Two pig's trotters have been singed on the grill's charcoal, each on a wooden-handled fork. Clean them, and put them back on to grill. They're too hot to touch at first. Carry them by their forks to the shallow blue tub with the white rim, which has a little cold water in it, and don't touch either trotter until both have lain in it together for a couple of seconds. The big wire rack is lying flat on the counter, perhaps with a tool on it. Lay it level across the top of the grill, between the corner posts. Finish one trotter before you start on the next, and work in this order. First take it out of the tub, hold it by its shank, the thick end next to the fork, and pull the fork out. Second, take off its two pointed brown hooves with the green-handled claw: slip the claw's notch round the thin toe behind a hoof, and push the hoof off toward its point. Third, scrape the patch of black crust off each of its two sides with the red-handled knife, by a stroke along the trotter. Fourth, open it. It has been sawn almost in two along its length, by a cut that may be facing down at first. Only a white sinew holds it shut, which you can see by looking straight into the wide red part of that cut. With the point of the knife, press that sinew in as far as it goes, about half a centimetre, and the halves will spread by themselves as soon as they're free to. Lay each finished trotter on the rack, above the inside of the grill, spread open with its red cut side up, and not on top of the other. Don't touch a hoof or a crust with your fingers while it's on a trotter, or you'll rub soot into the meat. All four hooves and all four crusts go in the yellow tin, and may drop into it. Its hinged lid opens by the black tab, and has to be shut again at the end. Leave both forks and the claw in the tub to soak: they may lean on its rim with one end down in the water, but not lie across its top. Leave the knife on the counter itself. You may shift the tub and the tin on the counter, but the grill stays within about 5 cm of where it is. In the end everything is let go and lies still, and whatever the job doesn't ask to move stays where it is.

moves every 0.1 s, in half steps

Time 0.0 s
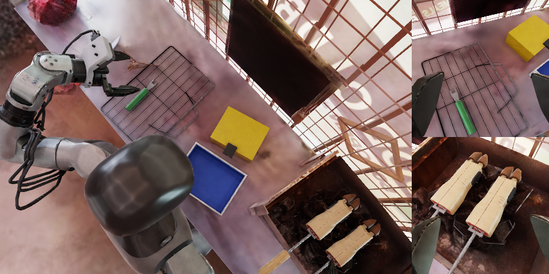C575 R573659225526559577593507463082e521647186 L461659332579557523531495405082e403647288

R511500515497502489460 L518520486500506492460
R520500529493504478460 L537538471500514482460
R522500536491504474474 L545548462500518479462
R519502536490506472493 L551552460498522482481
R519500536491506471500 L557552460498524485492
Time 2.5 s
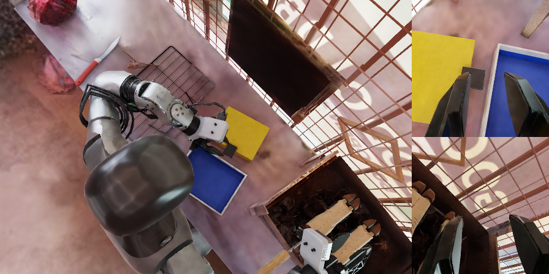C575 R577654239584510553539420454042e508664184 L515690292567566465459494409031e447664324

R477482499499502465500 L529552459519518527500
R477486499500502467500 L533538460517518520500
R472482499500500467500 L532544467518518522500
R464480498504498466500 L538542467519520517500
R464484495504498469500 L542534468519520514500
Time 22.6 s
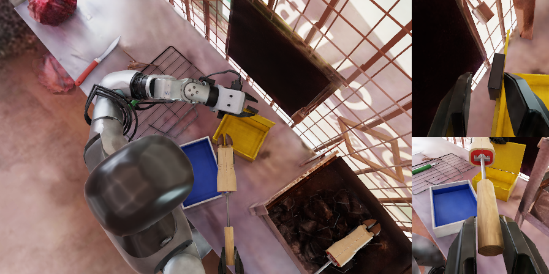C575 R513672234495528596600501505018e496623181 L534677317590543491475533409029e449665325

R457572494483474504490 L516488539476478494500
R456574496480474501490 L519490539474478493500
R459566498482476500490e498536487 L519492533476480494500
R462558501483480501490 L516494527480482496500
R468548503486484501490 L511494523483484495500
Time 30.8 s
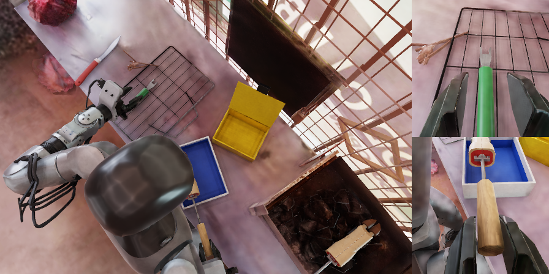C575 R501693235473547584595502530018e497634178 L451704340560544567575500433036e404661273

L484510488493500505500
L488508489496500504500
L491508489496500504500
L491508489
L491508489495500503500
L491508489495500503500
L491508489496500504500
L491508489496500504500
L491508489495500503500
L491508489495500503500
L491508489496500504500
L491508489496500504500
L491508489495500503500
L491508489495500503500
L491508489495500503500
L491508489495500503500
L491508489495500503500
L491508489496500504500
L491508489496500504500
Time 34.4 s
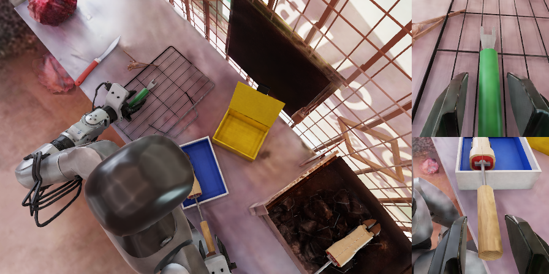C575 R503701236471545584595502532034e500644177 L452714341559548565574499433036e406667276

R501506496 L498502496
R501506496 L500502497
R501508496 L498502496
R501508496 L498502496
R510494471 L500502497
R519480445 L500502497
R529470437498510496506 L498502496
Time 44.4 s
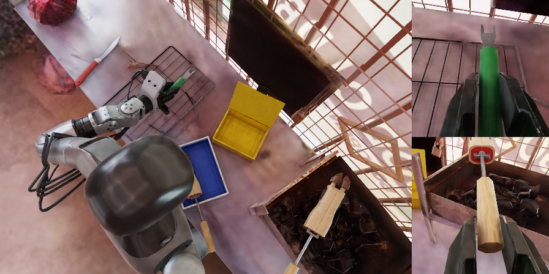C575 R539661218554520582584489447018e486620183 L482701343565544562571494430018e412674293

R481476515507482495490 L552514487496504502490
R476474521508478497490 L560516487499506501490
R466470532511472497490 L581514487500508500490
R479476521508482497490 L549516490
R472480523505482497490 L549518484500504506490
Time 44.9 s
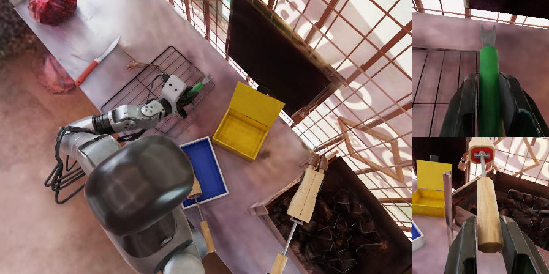C575 R534657222541514590591491460018e485620183 L495704340567546559568493427018e421681299

R460484526505478497490 L558514477503506508490
R447482536505470497490 L579512471503508508490
R462488525503478497490 L550514480503506508490
R457512524500478500490 L534522482502504507490
R449532524497474500490 L529524488503504505490
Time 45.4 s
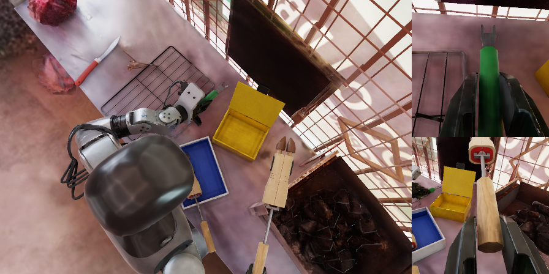C575 R525655228524511596597490477018e484621183 L505708335567549556565497424018e430686302

R439540526496472502490 L536520489
R451556518489472503490 L524524494
R461570514486472506490 L515528498
R468576509485474508490 L511524502
R474580509481474510490e516544485 L510512501
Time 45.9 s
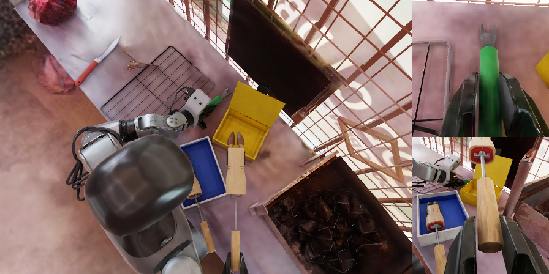C575 R517666232504517598600491497018e486628179 L508714335566549556565499424018e433688301

R479584511475474510490 L508502500
R485572511478478510490 L507500498
R488568513476478508490 L505500497
R492560515479480505490 L505500497
R491556516478480504490 L505500497
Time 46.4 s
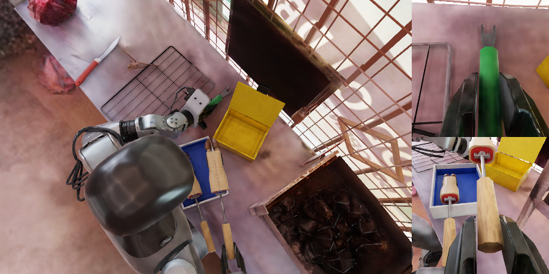C575 R514682235485534593598496518018e493636177 L508714335567548557565499424018e433688300

R494538510485488502490 L505500497
R495530512487490502490 L505500497
R495524514490490502490 L505500497
R495524514490490502490 L505500497
R495518512493492502490 L505500497
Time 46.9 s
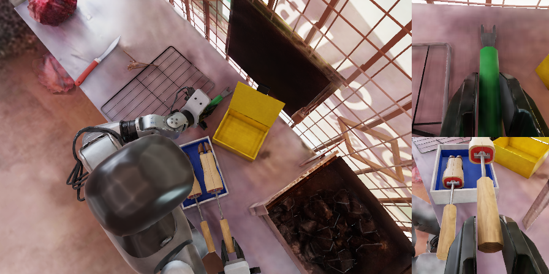C575 R514689237478543588597499525018e499638177 L509714335567548557565499424018e433688300

R495516512493492502490
R494514510493492502490
R495514512494492500490
R496514510494492500490
R495508509497494500490
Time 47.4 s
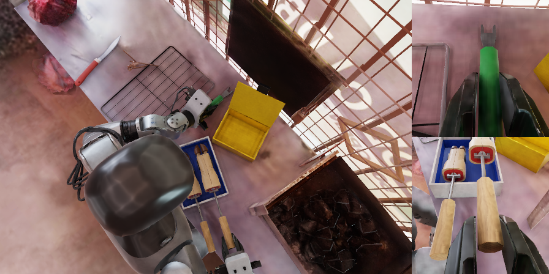C575 R514693238474548584596501529018e502639178 L509714335567548557565499424018e433688300

R495504506
R496498504
R496498504
R496496504
R496496504
R496496504
R496496504
R497498503
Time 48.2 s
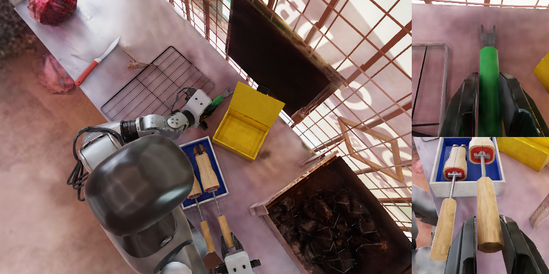C575 R514693239473548584595501530018e503640178 L509714335567548557565499424018e433688300

R497498503
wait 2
R503510503500496500490 L500500500499500501518
R507520501500494500490 L500500500500500500518
R507532498 L494470498500500500514
R500538494 L490434496
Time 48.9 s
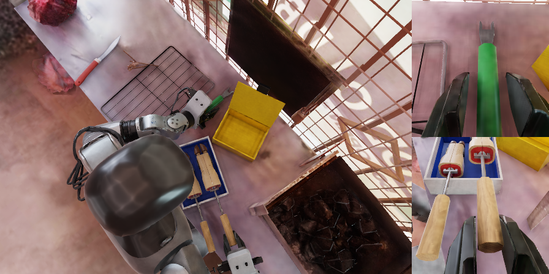C575 R516696240472548583595500532018e505643178 L509713334567550556564500423034e433688300

R494528495 L490436496
R494524495 L465454501505494494507
R497522497 L440470508507490493507
R499524499 L429466514511486488505
R497518497 L430464518512490489500
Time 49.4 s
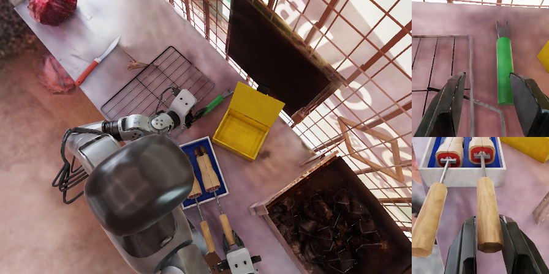C575 R516701240472548583595500532018e505648178 L497708333564549559568500426041e423683298

R496510496 L429474520512492492500
R497502497 L425480521512494495500
L450480517511496494500
R499500501501498501519 L450480514508496494500
R499500501501498501519 L441486506504494498500
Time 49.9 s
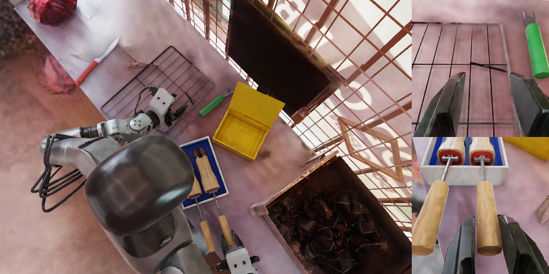C575 R515702240471547583595500533027e505648178 L482708334562548562571501429041e412675291

R499502499499500501516 L422492503501492501500
R501504496 L449486506504494498500
R506496481 L449490506499498501500
R511488470 L446498503493502505500
R513484464 L438506501489502509500
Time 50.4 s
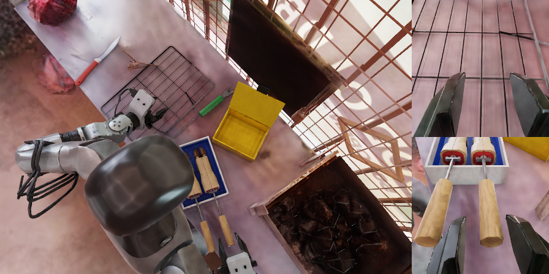C575 R515700237471547583595502532036e504647178 L468710333558554561572501430041e405665284

R515486471 L451502501490500505500
R513490479 L465498503493500505500
R512488481 L480496504
R509484481 L492494506
R509484481 L495496506
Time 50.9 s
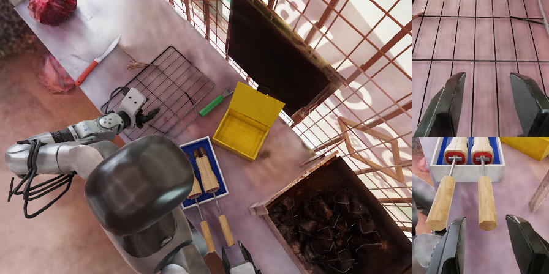C575 R517697233471547583595501532036e504644178 L463711332558558558571500429041e404660283

R508486485 L495496506
R509488487 L495496506
R509488487 L496494504
R509488487 L496494504
R508492488 L496494504
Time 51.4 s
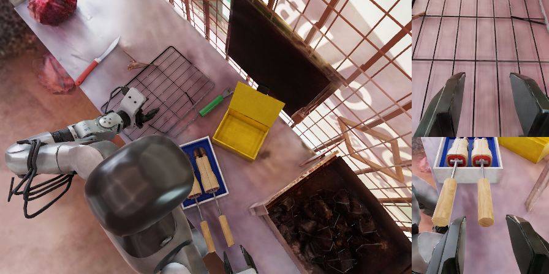C575 R518694231471546584595501533036e504641178 L463711333557558558571500430041e404660283

R505496491 L496496504
R505500494 L496496502
R502502494 L497496503
R502504494 L497496503
R502504494 L497496503
R502504494 L499496501
R501504496 L499496501
R501504496 L499496501
R503504497 L499496501
R501504496 L499496501
R501504496 L499496501
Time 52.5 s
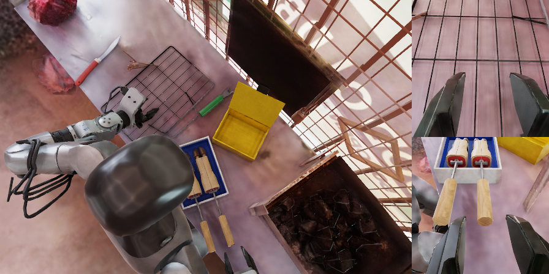C575 R518693230471546584594501533036e503640178 L462710333557558558571500430041e403660283

R501504496 L499496501
R501504496
R501504496
R501504496
R501502496
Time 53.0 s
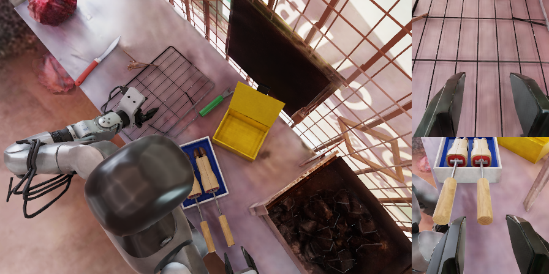C575 R518693230471547583595501533036e503640178 L462710333557558558571500430041e403659283

R503502497
hold
hold
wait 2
L501506499
L501512499500502497500
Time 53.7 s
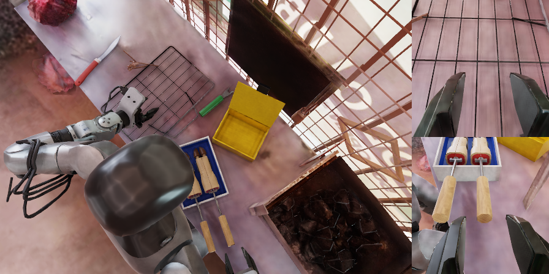C575 R518693230471547583595501532036e504640178 L462710333558558558571499430041e403660283

L501514499
L500516500
L501516499
L500514500
L499516499
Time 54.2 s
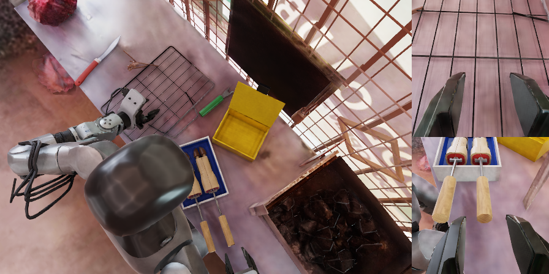C575 R518693230471547583595501532036e504640178 L463713333558557558571498430041e404662283

L500518500
L500514500
L499516499
L499516499
L500514500
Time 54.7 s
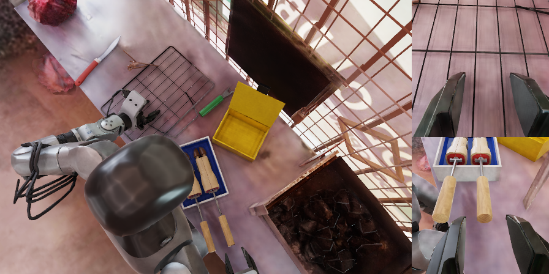C575 R518693230471547583595501532036e504640178 L463715333558557558571498430041e405664282

L500516500
L498522496
L500500500500500500500
L500500500500500500500
L500498500
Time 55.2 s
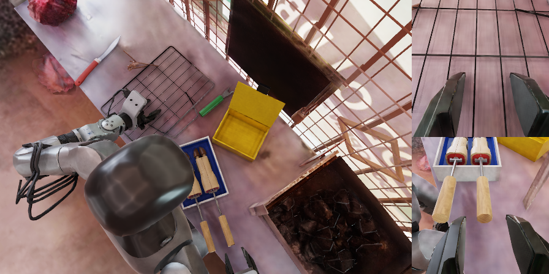C575 R518693230471547583595501532036e504640178 L463715333559555559571499429041e405665282

hold
hold
hold
L501502499500500500460
L501500499500500500460
L501500499500500500473
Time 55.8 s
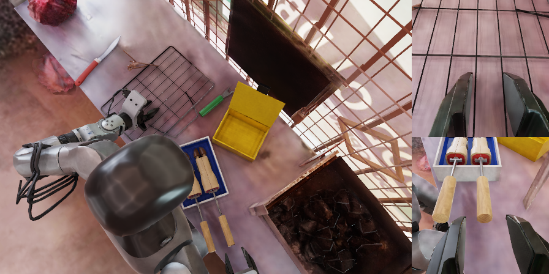C575 R518693230471547583595501532036e504640178 L463715334559555559571499430028e405665282

L501500499500500500474
L501500499500500500474
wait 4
R494480524511496497500 L500486500
R487462548519494493500 L500472500
R484446566528492490500 L500458503501502499490
R487460548518494492500 L505462507
R487460545518492492500 L503464508504508496490
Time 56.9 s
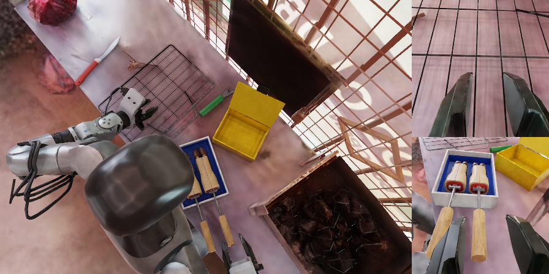C575 R516687238469538587593494535036e504640178 L463711333559556558570499429028e404661282

R487452550519490490500 L499466507505514494490
R484442560526488489500 L495460509507518493490
R487456545519490490500 L501466511507512493490
R490452542519490490500 L497468513508516494490
R490442542518488489500 L495468512508522494490
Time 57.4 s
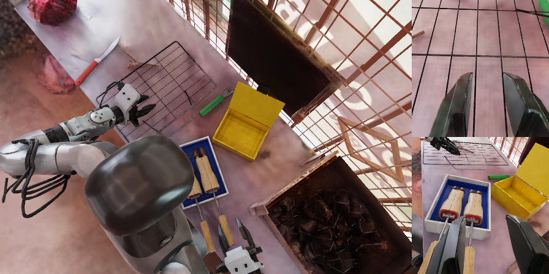C575 R514677248464527589589482541036e506639179 L462705333568553551561498421028e402656282

R489428552522486487500 L488466513509526492490
R492444539518490489500 L494472513508518494490
R499444534516494488500 L494472513508518494490
R509434535519498485500 L492470512508522494490
R511422542522498482500 L490466515508526494490
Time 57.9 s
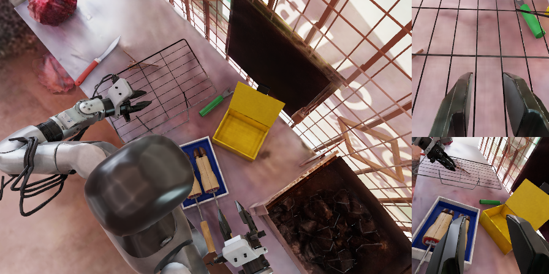C575 R513664256461519590585469543036e509637180 L461700334578548540546499411028e402653283

R509444529515498486500 L491472513507518495490
R530454527507508493500 L494472513507518495490
R553458528500518500500 L494470513508522494490
R567454533499524501500 L491466516508526494490
R551468521499518501500 L492474515508516494490
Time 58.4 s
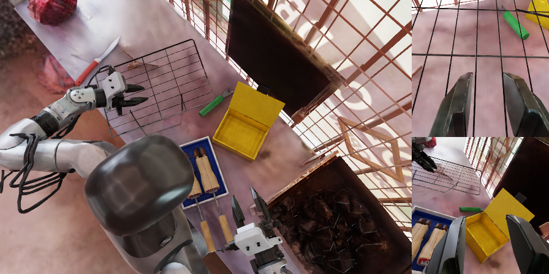C575 R520655262467518593586465537036e512636182 L460696335585546528531500405028e402651285

R556470512492514506500 L495472517508520494490
R567468509482514514500 L497468519508526494490
R566468507481512515500 L496468520508526494490
R570464503478512518500 L498466520508528494490
R574460499476510521500 L503464521510532495490
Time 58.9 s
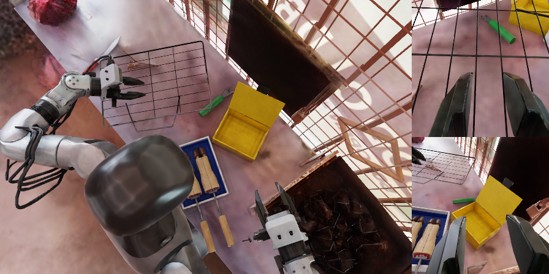C575 R532651264472527592592479534036e516632185 L460691336590542512512502401028e403652290

R561464498483510517500 L503470521510524495490
R563460495483510517500 L508472524510526495490
R568456493479506521500 L520472523510532495490
R556462497484506515500 L517478520508526497490
R534468495498506506500 L525480517505524497490
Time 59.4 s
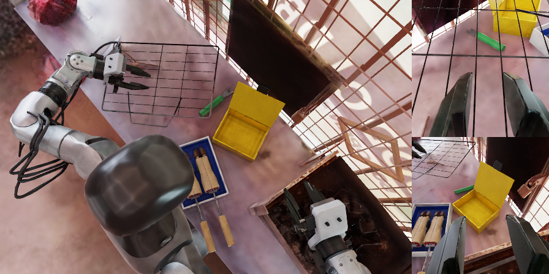C575 R545646264470541586595503531036e524628193 L464686339591541489485508401028e408654301

R512478495504504498500 L539478516504530496490
R506482500505502497500 L563466510504540493490
R506482500504502496500 L564464501500538494490
R504482501505502494500 L541476499498524496490
R504482501505502494500 L541470491496522496490
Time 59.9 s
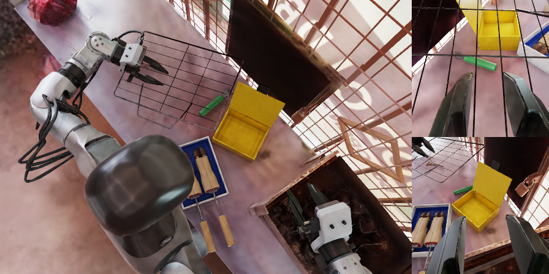C575 R546645264471540587595504530036e524628193 L476681338586538466459510409028e417654312

R504484501505500494500 L547462483494524495490
R503484500505500494500 L550456480494526495490
R504484501505500494500 L547456472493524496490
R506484500505502494500 L546454463491524498490e528468522
R506484500505502494500 L545452465494524498490e527468521
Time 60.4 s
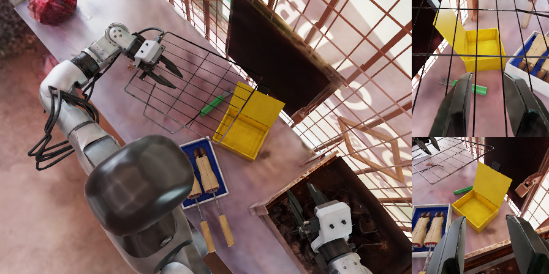C575 R546645264471540587595504530036e524628193 L486674331577535447442506419028e423651317

R506484500505502494500 L544450459494524498490
R503484500504500496500 L544452456493522499490
R503484500504500496500 L540456455496520502490
R504488501504502496500 L540460455496518504490
R504490498 L541460451499518507490
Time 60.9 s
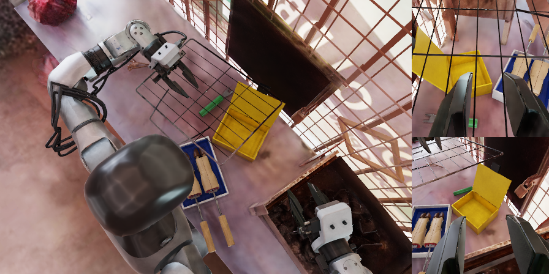C575 R546645264471540587595503531036e524628193 L496665321566533433428503431028e428649321

R503490500 L537464455502516507490
R503490500 L537474453502516510490
R501490501 L538472451505516510490
R503490500 L538472454506514508490
R501490501 L537478453509512511490
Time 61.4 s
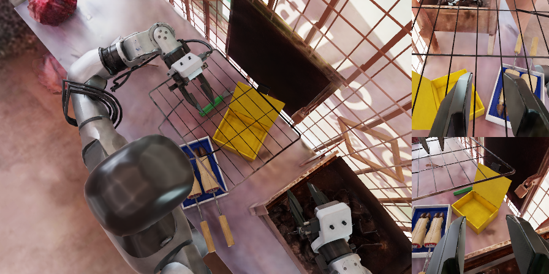C575 R546645264471540587595503530036e524628193 L504659309554538425419500442028e436650325

R501490501 L541476451509512511490
R503490500 L540474452510512509490
R503490500 L540478452512510511490
R503490500 L543480452515508510490
R503490500 L541480454515508508490
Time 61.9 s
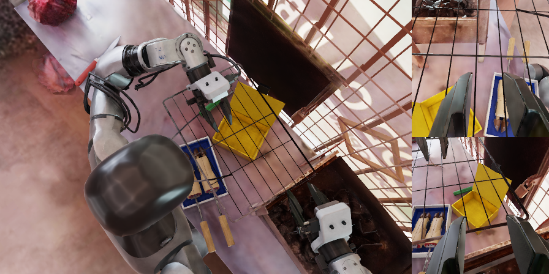C575 R546645264471540587595503530036e524628193 L513654295539548422412497453028e453648327

R503490500 L541480454516508506490
R503490500 L547478451519508506490
R503490500 L544476454517508505490
R503492500 L547478456517506505490
R501494501 L547478456519506503490
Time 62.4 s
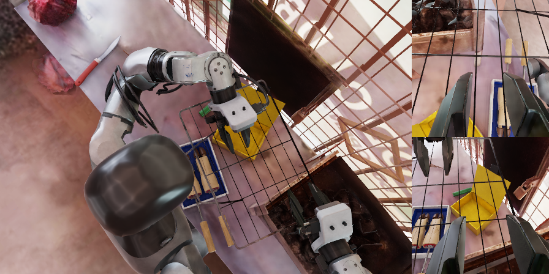C575 R546644264471539587595502530036e524628193 L521652282527560425407496463028e469642325

L547476456518506500490
L533480478511500499490
L527482484508500500490
L526478483510502498490
L526476477511504497490
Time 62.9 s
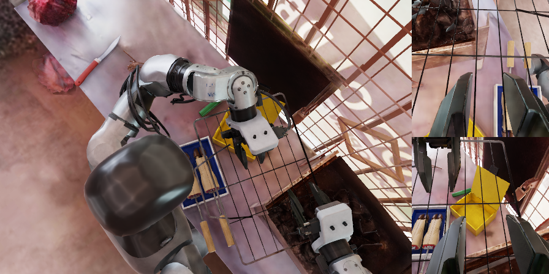C575 R546643264472539588595501530036e524628193 L527651274521568430405496468028e479637319

L525476484510500495490
L519478488507500495490
L518478489504500496490
L516478491504500496490
L518476489505502494490
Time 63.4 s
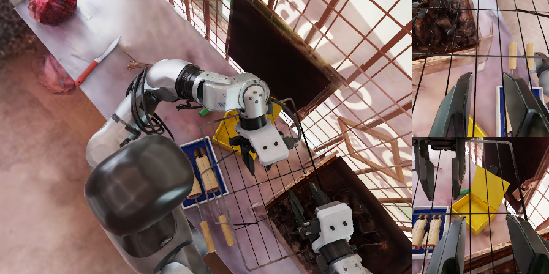C575 R546643264472539588595501530036e524628193 L530651271518571432405495469028e483634315

L516476488505502494490
L514478494504500493490e501472487
L510478498502498494490e495474493
L506478500500498494490
L505480497500500494490
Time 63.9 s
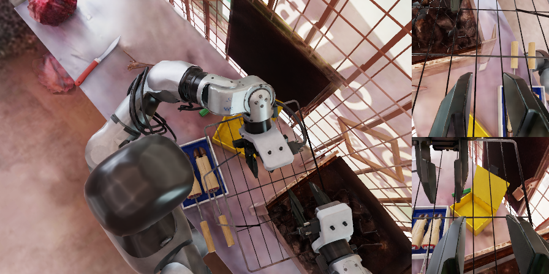C575 R546643264472539588595501530036e524628193 L531651270518573434405496470028e484631313

L505478497500500492490
L504478498500500492490
L504476498498498493490
L504476498498500493490
L504476498498498493490
L504476498498498493490
L504478498498498493490
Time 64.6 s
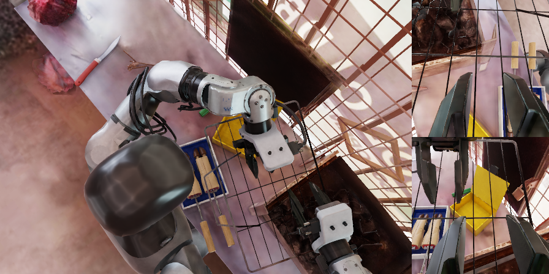C575 R546643264472539588595501530036e524628193 L531651270518573434405496470028e484631313

L504476498498500493490
L504478498500500494490
L504478498500500494490
L504478498501498493490
L504478498500498492490
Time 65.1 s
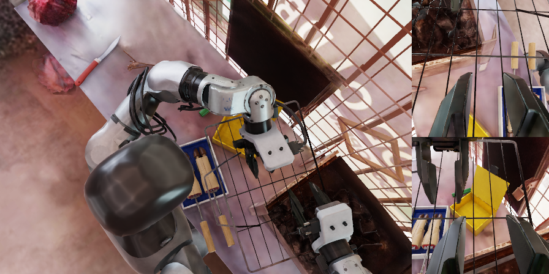C575 R546643264472539588595501530036e524628193 L531651270518573434405496470028e484631313

L504478498500500492490
L504476498500500492490
L504476498498500493490
L506476500500498494490
L506476500500498494490
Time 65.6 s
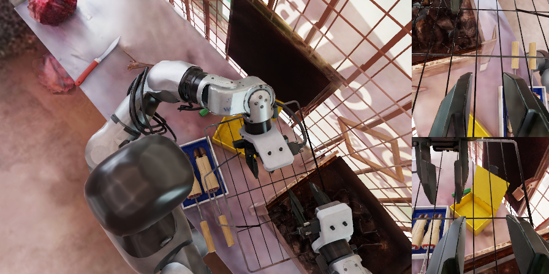C575 R546643264472539588595501530036e524628193 L531651270518573434405496470028e484631313

L506478500500498494490
L504478498498500493490
L504478498500500492490
L504478498501500493490
L504478498500500494490
L504478498500498494490
L504478498498498493490
L506478500500498492490
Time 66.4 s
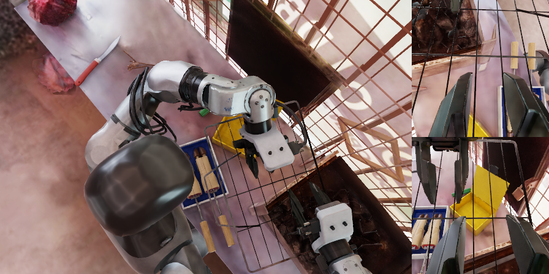C575 R546643264472539588595501530036e524628193 L531651270518573434405496470028e484631313

L504478498500500492490
L504478498498500493490
L504478498498500493490
R498520509503500503500 L503478500500498494490
R495536514506500505500 L506478500500498494490
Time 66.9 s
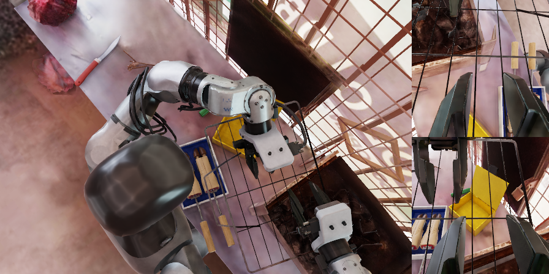C575 R546645264472538588595501530036e524629193 L531651270518573434405496470028e484631313

R494538513507500507500 L506478500500498494490
R495534509506500505500 L506478500500498492490
R496530504 L504478498500500492490
R497530503 L504478498500500492490
R497520503 L504476498498500493490
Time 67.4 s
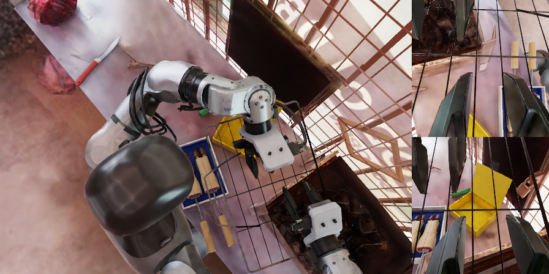C575 R545651266472535589595502530036e524629193 L531651270518573434405496470028e484631313

R499518501 L504478498498500493490
R499518501 L504478498498498493490
R500522500 L506478500498498493490
R499522501 L503478500500498494490
R500522500 L503478500500498494490
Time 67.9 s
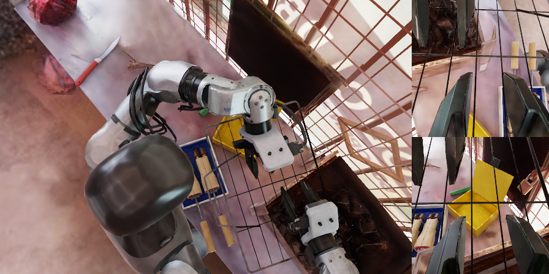C575 R545655266471535589595502530036e525629194 L531651270518573434405496470028e484631313

R499516499 L504478501500498494490
R499510499 L506478500498500493490
R499508499 L506478500500500492490
R499506499 L506476500500500492490
R499506499 L503478500500498494490
